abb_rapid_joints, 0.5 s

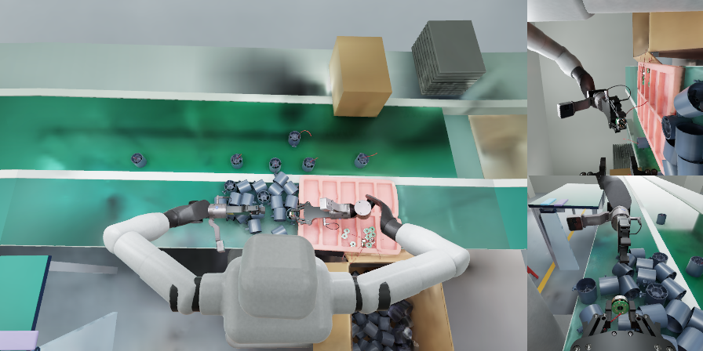R joints 46 69 -93 -100 49 -26 40, 277 -88 162, 1 96 -29, 100 -1 -1, 22. L joints -60 53 116 -88 56 -25 55, 291 43 173, 0 -100 0, 0 0 -100, 34. Camera 32 29 1347, 32 0 -95, 0 -100 -1
T_ROB_R: MoveAbsJ [46.5,68.6,-92.9,-99.8,49.2,-26.3,39.6], vmax, fine, tool0;
T_ROB_R: g_MoveTo 22.5;
T_ROB_L: MoveAbsJ [-60.1,53.1,115.7,-88.3,55.8,-24.9,55.4], vmax, fine, tool0;
T_ROB_L: g_MoveTo 34.2;

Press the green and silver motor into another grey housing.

T_ROB_R: MoveAbsJ [43.1,60.0,-92.2,-93.5,52.7,-34.1,39.8], vmax, fine, tool0;
T_ROB_R: g_MoveTo 0.0;
T_ROB_L: g_MoveTo 35.7;
